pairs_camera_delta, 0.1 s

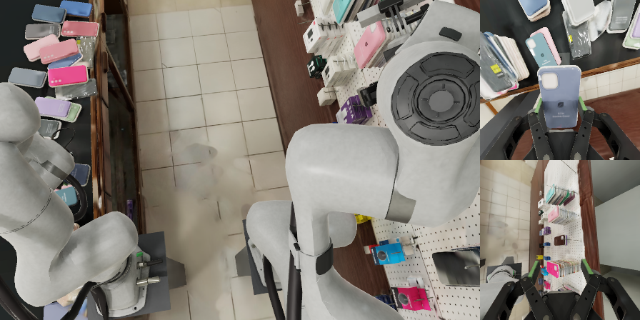R 278 -140 559, 37 -28 89, 84 -31 -44, 91. L -621 48 1210, -9 31 95, 7 -95 32, 75. Camera 1423, 8 -32 -94

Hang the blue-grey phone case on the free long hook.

R: position x=+0 y=+0 z=+0 rotation rx=-0.1 ry=+0.0 rz=+0.0 | L: position x=+85 y=-38 z=-65 rotation rx=-1.9 ry=+7.9 rz=+16.2 grip=-40
